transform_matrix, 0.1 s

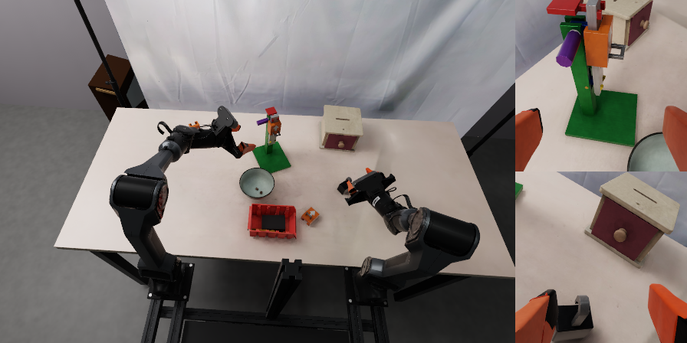R 319 -299 132, 88 19 -44, 37 -85 37, 69. L 412 94 215, 47 -73 -50, -84 -54 1, 90. Camera -193 48 943, 54 0 -84, 2 -100 2
right matrix: 0.299 0.373 0.879 0.319 0.491 -0.849 0.193 -0.299 0.818 0.374 -0.437 0.132; gripper: 0.069
left matrix: 0.276 -0.840 0.468 0.412 -0.418 -0.543 -0.728 0.094 0.866 0.005 -0.501 0.215; gripper: 0.090

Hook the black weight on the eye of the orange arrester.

right matrix: 0.348 0.487 0.801 0.307 0.422 -0.845 0.330 -0.302 0.837 0.223 -0.499 0.098; gripper: 0.070
left matrix: 0.276 -0.840 0.468 0.412 -0.419 -0.543 -0.728 0.094 0.865 0.005 -0.501 0.215
